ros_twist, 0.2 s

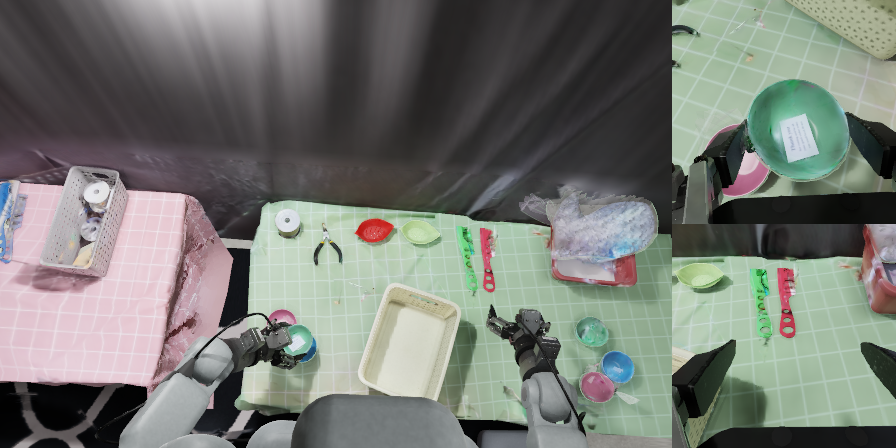R 392 -379 165, 73 -2 -68, -4 -100 -2, 100. L 297 145 93, 29 -54 -79, -88 -48 1, 76. Camera 73 36 1485, 37 2 -93, 5 -100 0

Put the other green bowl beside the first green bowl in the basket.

right_twist: {linear: {x: -0.013, y: -0.084, z: -0.023}, angular: {x: 0.00, y: 0.07, z: -0.12}}
right_gripper: {position: 0.100}
left_twist: {linear: {x: -0.011, y: -0.088, z: 0.081}, angular: {x: 0.00, y: 0.01, z: -0.22}}
left_gripper: {position: 0.060}
